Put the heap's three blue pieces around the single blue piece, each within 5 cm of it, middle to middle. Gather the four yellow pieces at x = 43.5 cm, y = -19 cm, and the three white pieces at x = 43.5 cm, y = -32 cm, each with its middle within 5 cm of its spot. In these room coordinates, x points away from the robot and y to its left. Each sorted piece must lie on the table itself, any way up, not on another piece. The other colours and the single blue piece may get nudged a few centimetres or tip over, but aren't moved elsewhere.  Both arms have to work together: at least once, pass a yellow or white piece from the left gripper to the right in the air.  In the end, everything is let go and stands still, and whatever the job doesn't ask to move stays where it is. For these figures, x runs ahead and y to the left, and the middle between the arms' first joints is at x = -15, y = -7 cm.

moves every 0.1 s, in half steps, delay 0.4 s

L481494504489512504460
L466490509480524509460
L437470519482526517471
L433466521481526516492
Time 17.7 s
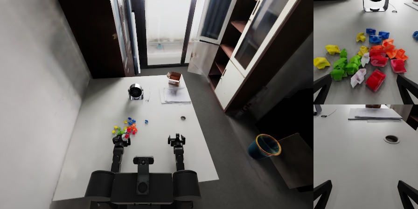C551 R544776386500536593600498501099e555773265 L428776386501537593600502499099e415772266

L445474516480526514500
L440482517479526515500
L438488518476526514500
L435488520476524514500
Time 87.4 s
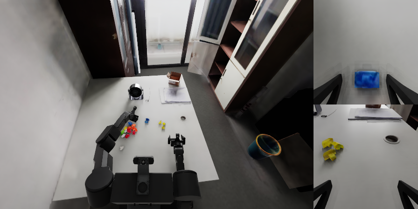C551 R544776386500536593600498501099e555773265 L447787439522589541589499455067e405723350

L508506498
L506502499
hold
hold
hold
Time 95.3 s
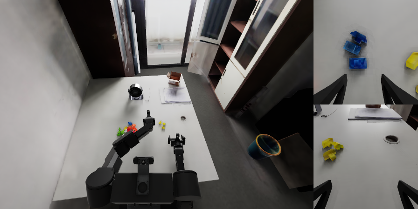C551 R544776386500536593600498501099e555773265 L483775418496590544600500508054e429734349

L448478507505538504500
L442476508503536505500e424458496
L443470513503536505500e429452498
L444468515507538508500
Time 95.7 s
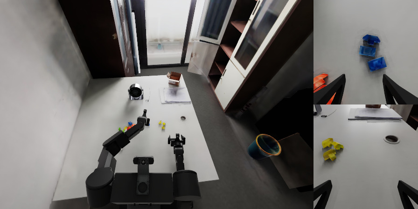C551 R544776386500536593600498501099e555773265 L473774419505590544598504480057e413732348

L444472512505536504500
L442480508503534505500
L438480513504534507500
L433482516502534508500
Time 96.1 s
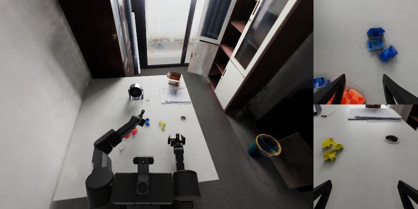C551 R544776386500536593600498501099e555773265 L464773419515590541587507452057e400726346

L431482517502532508500
L430482518502530508500
L432484514501530506500
L430484515501530506500
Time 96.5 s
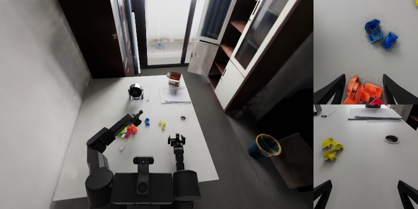C551 R544776386500536593600498501099e555773265 L458771418525590536568510428057e391719345

L428482516501530509500
L428482519502530511500
L429482521503532510500
L430484518502530508500
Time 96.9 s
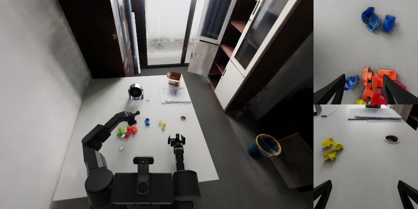C551 R544776386500536593600498501099e555773265 L450769419532590528545512411057e387711346

L436490517502530508500e516462519
L446492518501528506500
L477488516500516500500
L491494517502506503500
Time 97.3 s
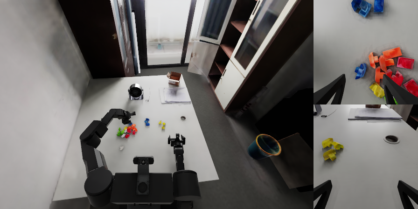C551 R544776386500536593600498501099e555773265 L439767419535592519517513402057e387703348

L500506512
L500514507501502502500
L499512505
L496510505502502503500
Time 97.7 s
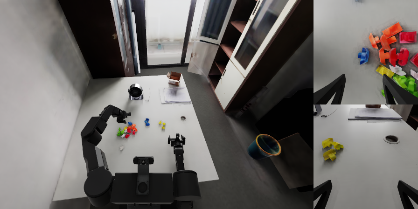C551 R544776386500536593600498501099e555773265 L431768421535593513500514401057e390698351

L494512506
L500512504499504503500e518490510
L500512504e518488510
L494502506
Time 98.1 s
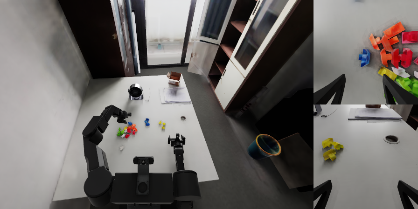C551 R544776386500536593600498501099e555773265 L431770421536593512498514401057e393698353

L493486511
L493484511
L492486510
L492488510
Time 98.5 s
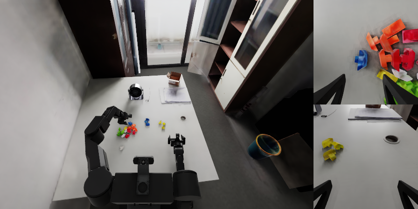C551 R544776386500536593600498501099e555773265 L432775420535593510496512401057e395698354

L492490507
L495494503
hold
hold
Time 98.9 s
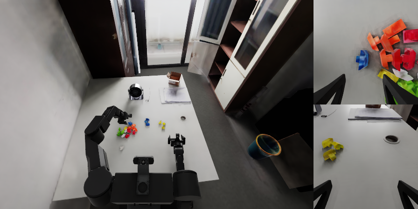C551 R544776386500536593600498501099e555773265 L432774421535593511496513401057e395698354

L509520504502500499495
L517538509500502500495
L512538500
L520540498
L514540496
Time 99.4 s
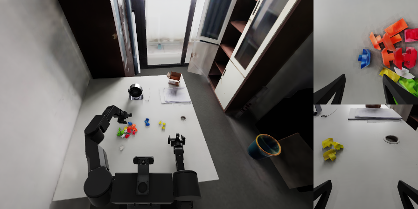C551 R544776386500536593600498501099e555773265 L432773422535593512496515401056e396697355

L508548493
L510544489
L508530493
L506526494
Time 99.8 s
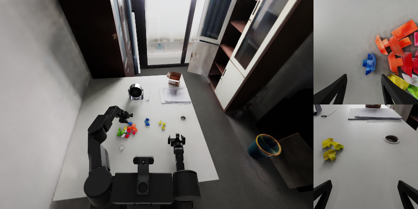C551 R544776386500536593600498501099e555773265 L434777425535593513495516401052e401698357

L504526495
L509528495
L509532492
L508530490
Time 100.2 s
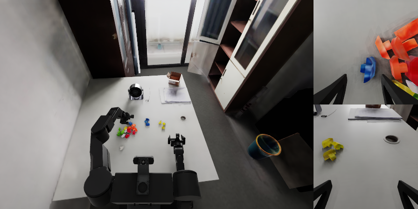C551 R544776386500536593600498501099e555773265 L435782425535593513496515401052e404700358

L507528491
L502522492
L504518491
L504516491
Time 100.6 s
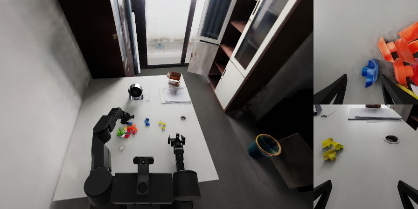C551 R544776386500536593600498501099e555773265 L436784426535593513496515401052e407700359

L506514490
L504516491
L506516490
L505512493
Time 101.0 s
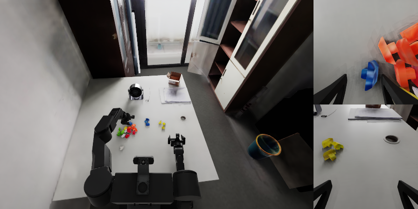C551 R544776386500536593600498501099e555773265 L436785426534593513496515401052e409701359

L505506497
hold
hold
hold
hold
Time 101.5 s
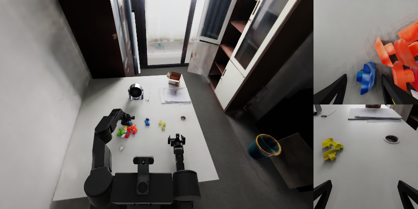C551 R544776386500536593600498501099e555773265 L436787424535593511496514401052e409702359

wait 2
L500500500500500500462
L500500500500500500462
L499500498500500500476
L497500499500500500490
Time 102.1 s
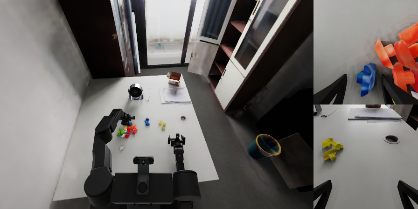C551 R544776386500536593600498501099e555773265 L437787424534593511496514401052e409702359

L500498500501500497490
L500498500502500499490
L494484506
L494468510
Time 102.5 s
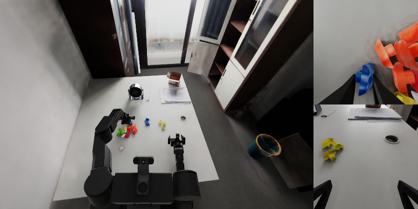C551 R544776386500536593600498501099e555773265 L437787424534593511496514401025e409702359

L477434509
L466402509
L476418510506498494490
L493458511504500495490
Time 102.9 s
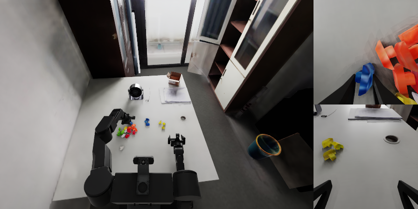C551 R544776386500536593600498501099e555773265 L437787424535593511495514401025e408701359

L514488504
L515494503
L508494502
L502494503
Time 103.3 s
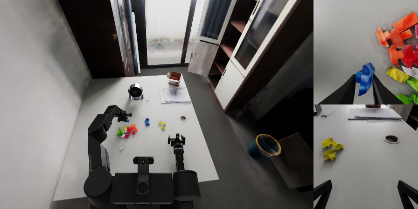C551 R544776386500536593600498501099e555773265 L430775425533594513497514401025e401696357

L502494503
L503496501
L501496502
L504496502
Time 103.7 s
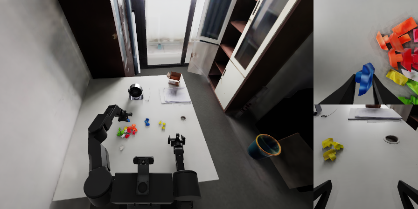C551 R544776386500536593600498501099e555773265 L432775425534593512496514401025e401696357

L502496503
L501496502
hold
hold
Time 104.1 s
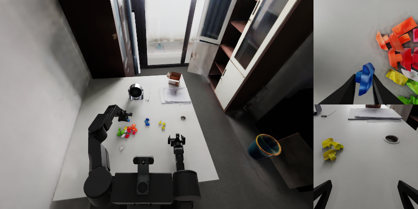C551 R544776386500536593600498501099e555773265 L432775425534593512496514401025e401696357

hold
hold
hold
hold
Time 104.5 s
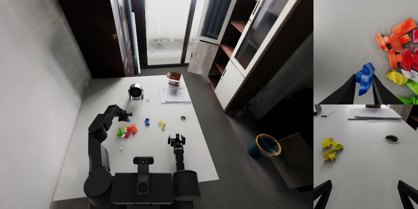C551 R544776386500536593600498501099e555773265 L432775425535593512496514401025e401696357

L531500498498494497506
L560502495494486494500
L581506492492486491500
L591520481490488492500
L589520482492488491500
L584516485494488490500
L582518486492488491500
L583520484490490492500
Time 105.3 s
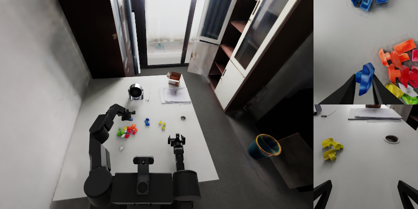C551 R544776386500536593600498501099e555773265 L442772426535593513507511401025e402699357

L558516484494496494500
L540528488497496495500
L526538494495492496500
L526546489494492497500
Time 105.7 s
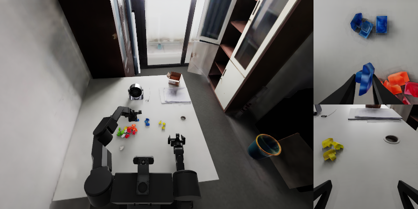C551 R544776386500536593600498501099e555773265 L456774425539591513519506402025e405706357

L526544489494494497500
L516538491495496499500
L500528496496496500500
L497528495
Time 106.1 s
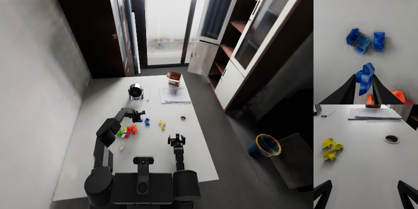C551 R544776386500536593600498501099e555773265 L464777424541590513522504403025e409709357

L497532495
L500534493
L499536491
L497536490
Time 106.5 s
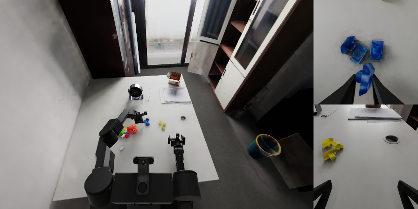C551 R544776386500536593600498501099e555773265 L468780424544589512525501403025e413711358

L495534491496498505500
L494528490
L497524490
L496522489
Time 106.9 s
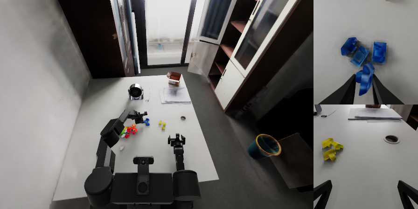C551 R544776386500536593600498501099e555773265 L469782425544589513525502403025e415711358

L494522490
L496522489
L495522491
L498516492
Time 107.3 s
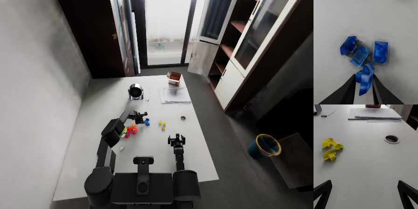C551 R544776386500536593600498501099e555773265 L469784425544589513526501404025e416712358

L498508497
hold
hold
L500502500501500502514
L500502500501500502514
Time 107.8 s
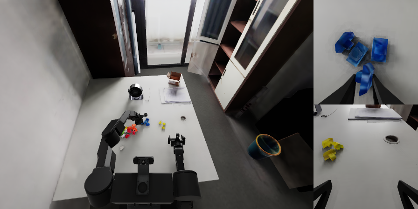C551 R544776386500536593600498501099e555773265 L468786424543590512526500404025e417713358

L502500496500502500509
hold
hold
hold
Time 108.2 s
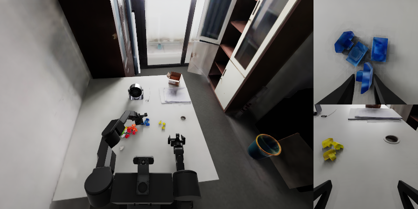C551 R544776386500536593600498501099e555773265 L468786424542590512526500403032e417713358

L498484504
L493472511
L483436510
L470402508
L449410500507484496500
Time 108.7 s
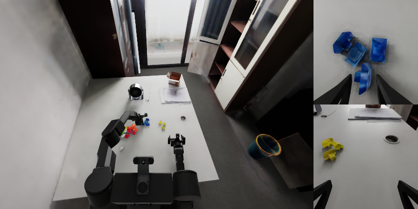C551 R544776386500536593600498501099e555773265 L468786424542590511526500403037e416713358

L431442489506470499500
L438470462501472497500
L445486453497470499500
L447472461499470498500
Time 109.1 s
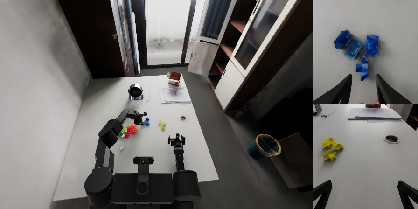C551 R544776386500536593600498501099e555773265 L465777423539591510528499404037e409713356

L446460467501472497500
L440464468502470499500e437518444
L438470465500468500500e442516444
L438474462500468500500
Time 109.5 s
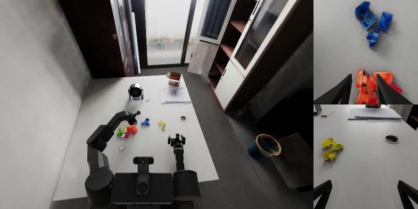C551 R544776386500536593600498501099e555773265 L451773417533592519551500414037e391718346

L438470465501470502500
L460476479502482499500
L467484483502484499500
L463490485500480500500e472482479
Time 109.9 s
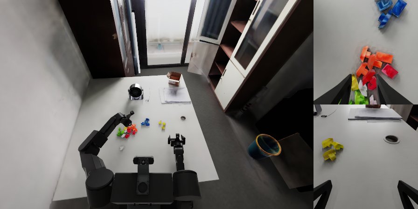C551 R544776386500536593600498501099e555773265 L438769411526593525570500429037e380721336

L457492479498482501500e468478477
L461492486498488504500
L486498499
L499508503501498497500
